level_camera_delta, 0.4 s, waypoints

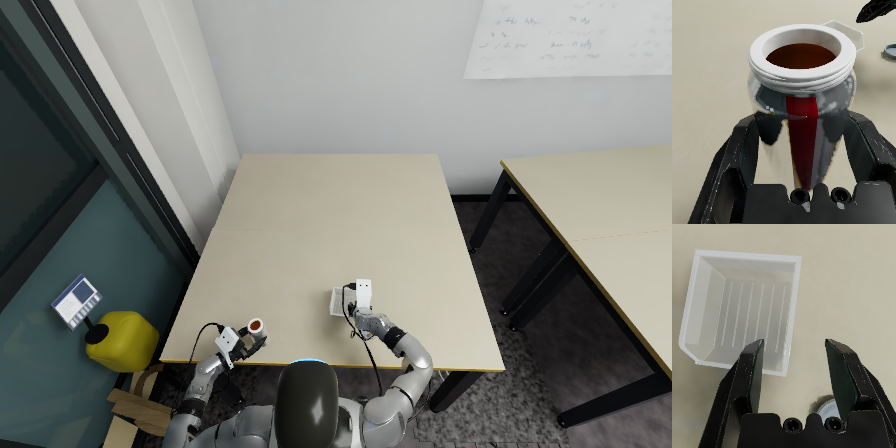R 53 992 516, -7 73 68, 99 11 -1, 41. L -263 931 394, 67 20 71, 73 -1 -68, 52. Camera 1066, -2 74 67, 100 2 0

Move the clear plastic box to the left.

R499492521493515500496 L500500500500500500459
